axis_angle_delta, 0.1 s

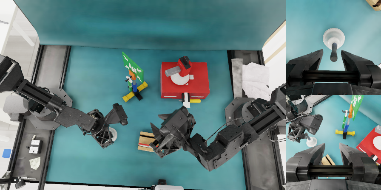R -103 -30 328, 56 59 -58, 73 -69 0, 32. L -106 179 106, 5 -8 -100, -86 -51 -1, 36. Camera -254 9 988, 34 2 -94, 5 -100 0

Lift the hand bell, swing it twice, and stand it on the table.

right position: 0.0 0.0 0.0; rotation: -0.53 -0.43 0.73 0.1; gripper: 3.2
left position: 0.0 -0.4 3.8; rotation: -0.97 0.24 0.03 1.4; gripper: 4.0
